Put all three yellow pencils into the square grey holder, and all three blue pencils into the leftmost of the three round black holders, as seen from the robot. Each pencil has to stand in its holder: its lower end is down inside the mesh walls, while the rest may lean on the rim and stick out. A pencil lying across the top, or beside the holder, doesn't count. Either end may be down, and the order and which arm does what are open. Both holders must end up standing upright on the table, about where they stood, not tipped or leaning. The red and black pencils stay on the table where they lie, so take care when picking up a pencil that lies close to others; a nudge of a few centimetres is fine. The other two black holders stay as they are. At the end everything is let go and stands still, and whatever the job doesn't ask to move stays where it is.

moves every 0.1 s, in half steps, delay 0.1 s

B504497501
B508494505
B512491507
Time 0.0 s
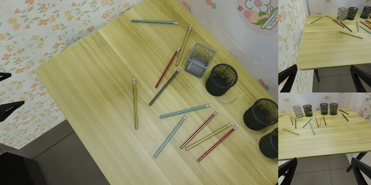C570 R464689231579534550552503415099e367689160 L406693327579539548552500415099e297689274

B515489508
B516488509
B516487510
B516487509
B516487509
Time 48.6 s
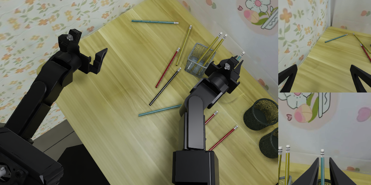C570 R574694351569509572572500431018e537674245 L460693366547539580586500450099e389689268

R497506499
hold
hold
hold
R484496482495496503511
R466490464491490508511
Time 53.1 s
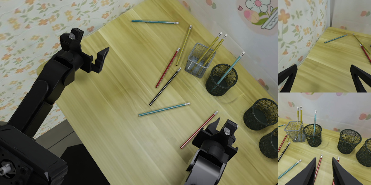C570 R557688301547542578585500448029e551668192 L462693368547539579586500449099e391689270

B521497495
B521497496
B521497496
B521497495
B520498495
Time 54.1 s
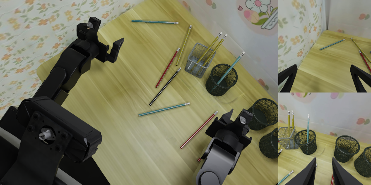C570 R566688307549542576584500446029e558668199 L474693377549539578585500447099e400689281

B521497495
B521497495
B521498495
B521498495
B520498495
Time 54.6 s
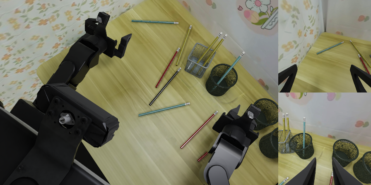C570 R572688310550542576583500445029e562668202 L480693381550539578584500446099e405689286

B520498495
B520497495
B520497496
B521497496
B521497495
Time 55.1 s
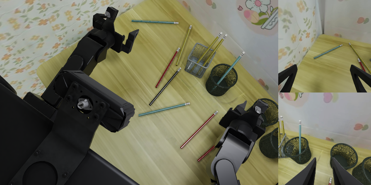C570 R577688313551542575583500444029e566668205 L486693385551539577583500445099e410689291

B521498495
B521498495
B520498495
B520498495
B520497495
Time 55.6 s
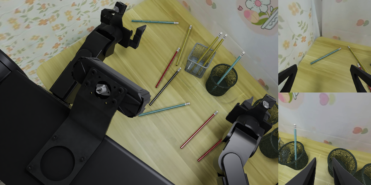C570 R582688316552542574582500443029e569668208 L492693389552539576583500444099e415689296

B520497495
B520497495
B521497495
B521498495
B516499497
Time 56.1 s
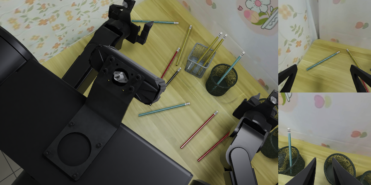C570 R587688319553542574581500442029e573668211 L498693393553539576582500443099e419689301

B511499498
B506500499
hold
hold
hold
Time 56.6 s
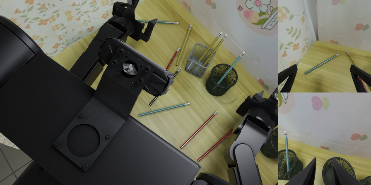C570 R589688320553542574581500442029e575668212 L500693395553539575582500442099e421688305

L508506507492512506460
L515512511484524512460
L514508532487526517460
L518510539487526517466
L522520533486526518482
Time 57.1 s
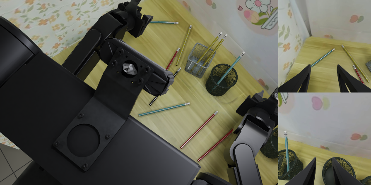C570 R589688320553542574581500442029e575668212 L504695397562552559570499428036e419686315

L519526533485526521495
L518528534485526521500
L516528535488526521500
L515530534489526523500
L515532534488526524500
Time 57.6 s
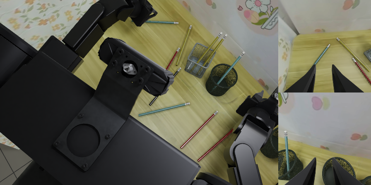C570 R589688320553542574581500442029e575668212 L510700402564569535549500413030e420680336

L515532534488524524500
L513532535491524524500
L513534528491526524500
L513536528492524526500
L514536527492524526500
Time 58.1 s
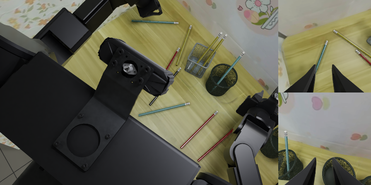C570 R589688320553542574581500442029e575668212 L515707407555582515525500403030e427671354

L517536523492524526500
L514536519494524526500
L518536514494524526500
L519534506497524527500
L523530501497524527500
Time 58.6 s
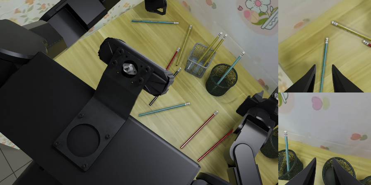C570 R589688320553542574581500442029e575668212 L520713411537593501501501400030e438661366

L515536497496514515500
L506538501498502507500
L493540498
L495534496
L500524493
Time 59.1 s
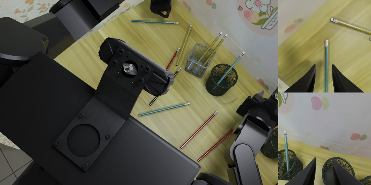C570 R589688320553542574581500441029e575668212 L521720411531595499495501400030e445657370

L501522494
L501522494
L501522494
L502520496
L503518498
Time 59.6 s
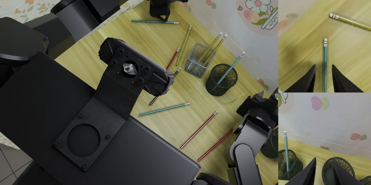C570 R589688320553542574581500441029e575668212 L521724411531595498494500400030e446657370

L502510499
L503502500
L506500501
L506498501
L506500501
L504500499
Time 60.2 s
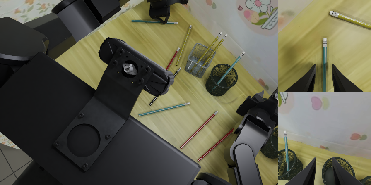C570 R589688320553542574581500441029e575668212 L521725411531595498494500400030e447657370

hold
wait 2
L499512496
L500520493
L500522493
L498520494
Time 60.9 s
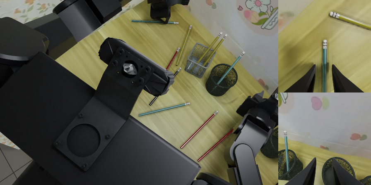C570 R589688320553542574581500441029e575668212 L522727410531595498494500400030e448657370

L498518497
L499516498
L500514500
L500514500
L498512497498502501470
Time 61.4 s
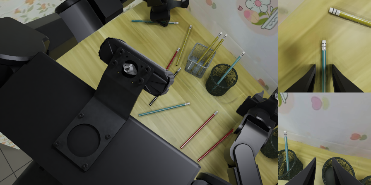C570 R589688320553542574581500441029e575668212 L522730410531595498494500400030e450656370

L496512495498500501470
L500500500500500500484 B500500500
L500500500500500500494
L500502497500500497494
L497502500499500498494
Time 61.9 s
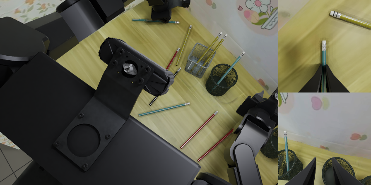C570 R589688320553542574581500441029e575668212 L523729410531595499494501400007e450656370

hold
L497502500
L494504499
L495506496
L496504498
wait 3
L496492501
L493484500
L496464501500496490494
L501446502500496480494
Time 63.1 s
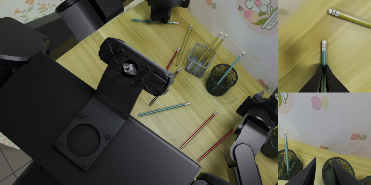C570 R589688320553542574581500441029e575668212 L522727409532595497495498400007e447658369

L509426486502496476494
L516412468505496476494
L530410446507498472494
L533414434506498471494
L532418429505498474494
